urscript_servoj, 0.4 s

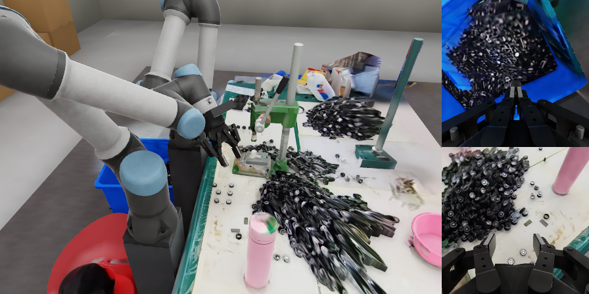R joints -138 -117 151 -134 -130 73, 214 -72 169, 52 -39 -76, -58 -81 1, 52. L joints -102 -45 152 -190 -88 12, -83 512 -149, -5 -10 -99, 91 -42 0, 2. Camera 284 -805 751, -11 80 -59, 99 14 0
servoj([-2.4160, -2.0353, 2.6369, -2.3470, -2.2626, 1.2815]) # right
rq_move(99) # right
servoj([-1.7835, -0.7910, 2.6524, -3.3159, -1.5430, 0.2158]) # left
rq_move(249) # left

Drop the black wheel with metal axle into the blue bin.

servoj([-1.8440, -1.4532, 2.7128, -2.6030, -2.5732, 1.8432]) # right
rq_move(129) # right
servoj([-1.5645, -0.3180, 2.4843, -3.7316, -1.5690, 0.3232]) # left
rq_move(255) # left
